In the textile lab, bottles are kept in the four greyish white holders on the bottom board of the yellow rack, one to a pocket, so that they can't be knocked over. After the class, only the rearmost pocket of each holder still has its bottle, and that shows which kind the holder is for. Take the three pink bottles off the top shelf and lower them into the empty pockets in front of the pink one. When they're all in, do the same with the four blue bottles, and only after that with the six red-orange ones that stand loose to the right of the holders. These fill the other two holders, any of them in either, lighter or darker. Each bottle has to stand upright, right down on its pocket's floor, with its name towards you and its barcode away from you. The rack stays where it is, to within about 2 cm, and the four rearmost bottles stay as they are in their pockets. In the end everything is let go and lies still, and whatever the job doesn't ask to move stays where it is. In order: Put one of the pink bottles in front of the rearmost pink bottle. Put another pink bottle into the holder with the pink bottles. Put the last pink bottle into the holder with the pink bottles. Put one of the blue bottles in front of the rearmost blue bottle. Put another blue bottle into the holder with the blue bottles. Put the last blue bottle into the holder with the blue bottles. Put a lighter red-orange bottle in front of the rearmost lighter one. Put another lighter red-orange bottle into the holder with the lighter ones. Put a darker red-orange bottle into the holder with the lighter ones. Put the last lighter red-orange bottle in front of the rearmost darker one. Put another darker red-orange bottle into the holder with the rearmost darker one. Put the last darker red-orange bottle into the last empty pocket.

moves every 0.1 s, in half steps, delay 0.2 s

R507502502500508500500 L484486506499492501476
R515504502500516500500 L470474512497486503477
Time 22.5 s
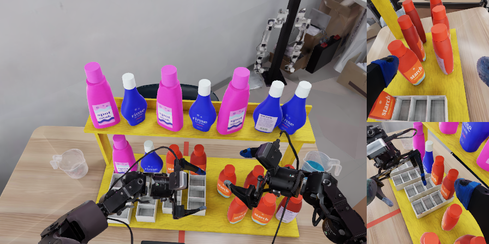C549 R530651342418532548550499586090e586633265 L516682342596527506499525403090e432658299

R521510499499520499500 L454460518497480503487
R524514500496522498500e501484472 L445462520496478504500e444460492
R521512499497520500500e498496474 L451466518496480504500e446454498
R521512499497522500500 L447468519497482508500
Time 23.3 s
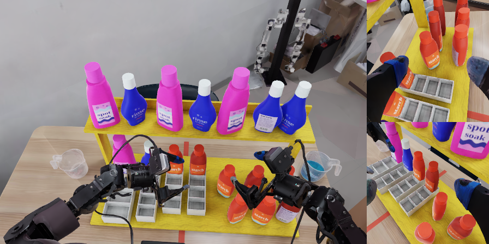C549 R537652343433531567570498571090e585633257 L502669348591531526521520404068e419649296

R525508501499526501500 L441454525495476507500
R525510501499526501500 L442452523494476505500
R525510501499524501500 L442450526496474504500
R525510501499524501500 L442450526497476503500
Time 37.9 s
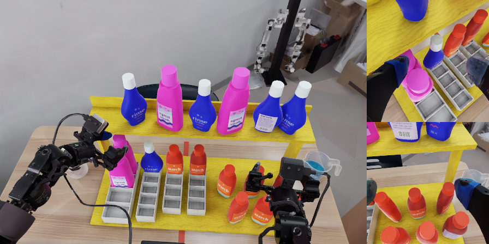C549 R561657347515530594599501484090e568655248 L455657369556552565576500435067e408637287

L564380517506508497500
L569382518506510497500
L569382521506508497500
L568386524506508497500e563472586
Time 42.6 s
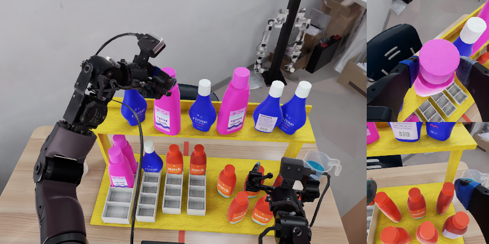C549 R561657347515530594599501484090e568655248 L491613384559554560571500430041e436622322

L467476441507496496490
L460490445506494495490
L457498447507492496490
L454508453506492497490e442514452
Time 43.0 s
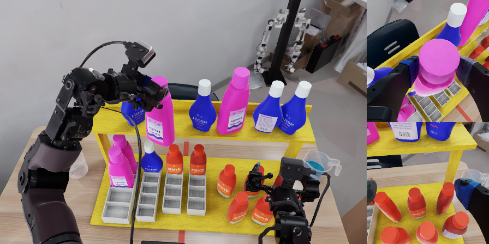C549 R561657347515530594599501484090e568655248 L487611373558554561572501431041e430624319

L451516458506492497490e443514447
L446522468506490497490
L444528472506490497490
L446534477504490496490
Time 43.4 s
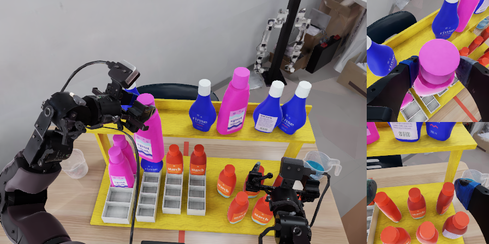C549 R561657347515530594599501484090e568655248 L478615361556554563575500433041e419628309

L447538481504490496490
L445542485504490499490
L447544487503490500490e476526430
L448548488501488499490e484528433
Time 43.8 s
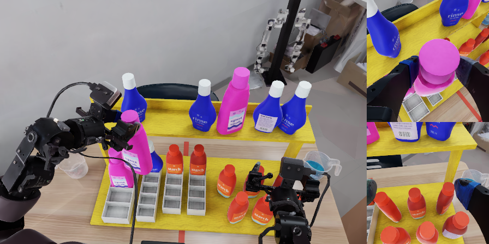C549 R561657347515530594599501484090e568655248 L469623356554552566577500437041e410632296

L454554491500488497490
L458562490499490499490
L456562491499490501490
L458562496500490500490e520560454
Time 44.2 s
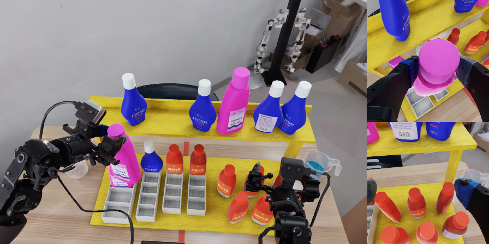C549 R561657347515530594599501484090e568655248 L460632353550551570581500442041e407637283

L462564497500488497490e533572462
L472560502500486492490
L474556505502488493490
L477556510503486494490
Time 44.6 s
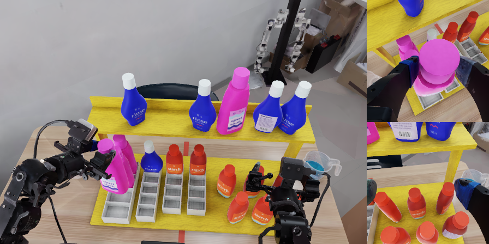C549 R561657347515530594599501484090e568655248 L452646352543554573585503448041e409645273

L478556515503482494490
L491530508503490494490
L500524511506492495490
L499522520507490496490
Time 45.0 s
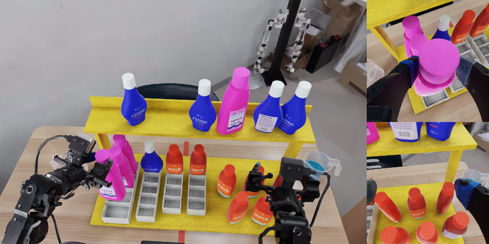C549 R561657347515530594599501484090e568655248 L447657354537554576589502455041e413651268

L498526518504488496490
L501510513506492497490
L504498516510494496490
L505500517509494498490
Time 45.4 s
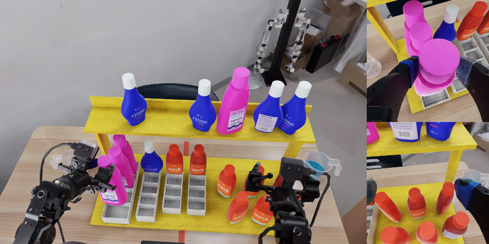C549 R561657347515530594599501484090e568655248 L446666355532555577592501461041e416654266

L504502516507494496490
L502496517509494498490
L502492517509494498490
L502494517509496498490
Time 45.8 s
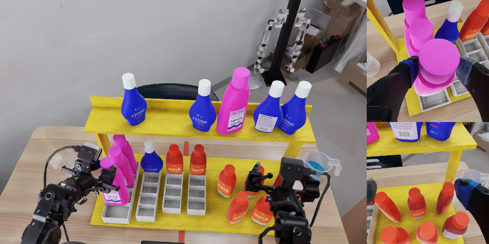C549 R561657347515530594599501484090e568655248 L447670356529555578594501465041e417656266

L504492516509496498490
L502490514509496498490
L501486513509498498490
L501482513509498498490
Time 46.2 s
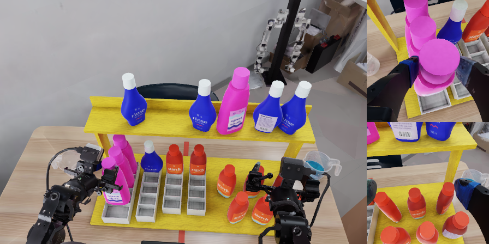C549 R561657347515530594599501484090e568655248 L447672357527555579595501467041e418657267

L501480510509498498490
L501478510509500498490
L501478510509500498490
L501480510509500498490
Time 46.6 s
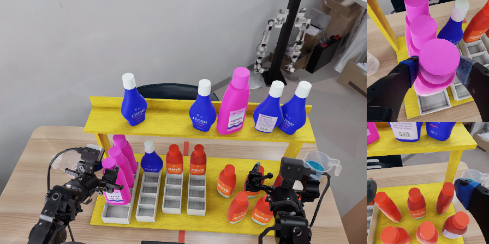C549 R561657347515530594599501484090e568655248 L447673358526555579595500468041e419657267

L501484507507500499490
L501490504
L501494501
L501496501
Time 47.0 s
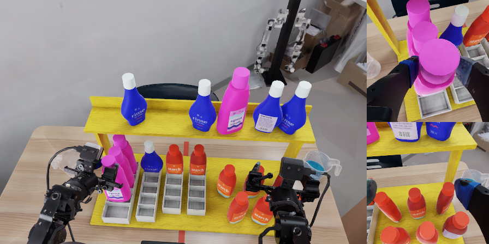C549 R561657347515530594599501484090e568655248 L447671359526553581595501469041e419657267

hold
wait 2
L499504501
L496508501
L497524500
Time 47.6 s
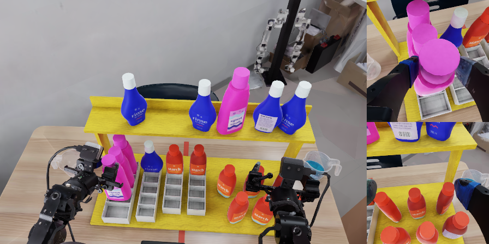C549 R561657347515530594599501484090e568655248 L447670359527552581595501468041e419657267

L499536499
L502540496
L500532494
L500524497
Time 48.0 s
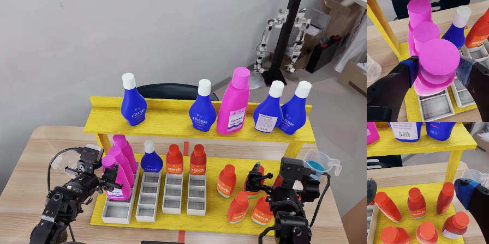C549 R561657347515530594599501484090e568655248 L447673360527551582595501468041e419658267

L499522499
L500524497
L501524499
L501524499
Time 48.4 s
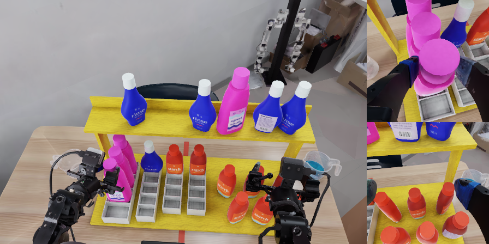C549 R561657347515530594599501484090e568655248 L447677360527551582595501468041e420659266

L500516497
L501508499
L500506497
L500506497
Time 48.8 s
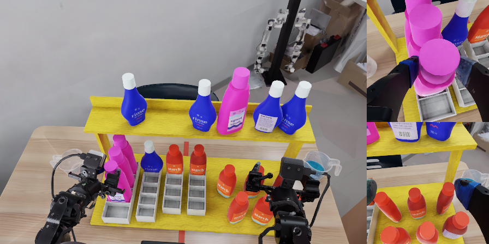C549 R561657347515530594599501484090e568655248 L447679360527551582595501468041e421659266

L500506497
L500506497
L500506497
L501504499
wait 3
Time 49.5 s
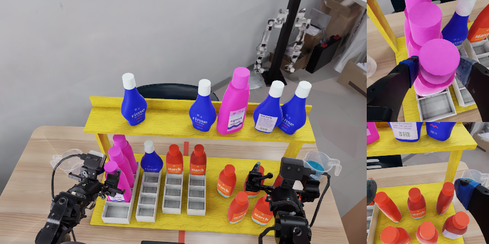C549 R561657347515530594599501484090e568655248 L447680360527551581595501468041e421659266

L500502500500500500527
L500502500500500500527
L499502499500500500523
L497512494496500501505
L497510494
L499508496
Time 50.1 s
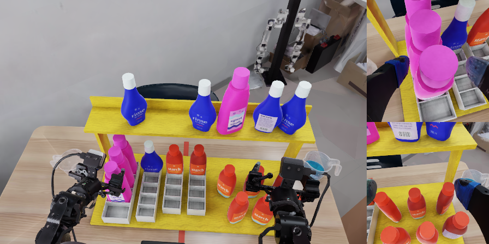C549 R561657347515530594599501484090e568655248 L447678360527549583595501468066e421659266

L500506497
L500482494499506499500
L503458492501510499500
L519434496504514502500
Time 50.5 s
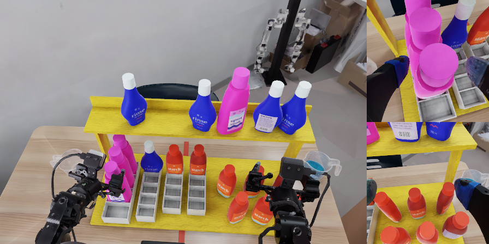C549 R561657347515530594599501484090e568655248 L447679360528550582595500468066e421659266

L535428500504518502500
L556422508507518499500
L569420513508518500500
L572430513507516499500
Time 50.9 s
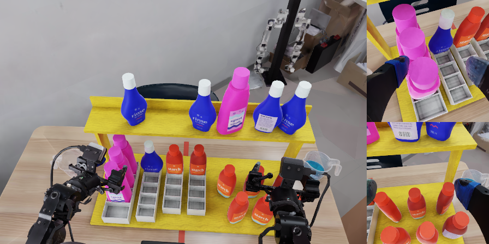C549 R561657347515530594599501484090e568655248 L452668359536550579591499459066e418657269

L563436515507514499500
L559442514507512499500
L560442512509512498500
L560442512509510498500
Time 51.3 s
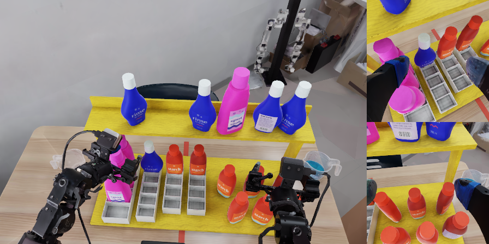C549 R561657347515530594599501484090e568655248 L465657360544548576586500450066e419657279

L560444512506510497500
L562442511506510497500
L560442512507510496500
L560444512507510496500
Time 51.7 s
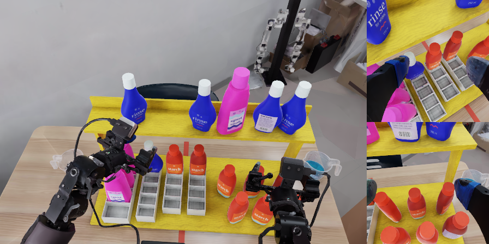C549 R561657347515530594599501484090e568655248 L476649362550547573583500444066e423657290

L559446514506510497500
L559446514506508497500
L558444512506508497500
L560446509506510497500
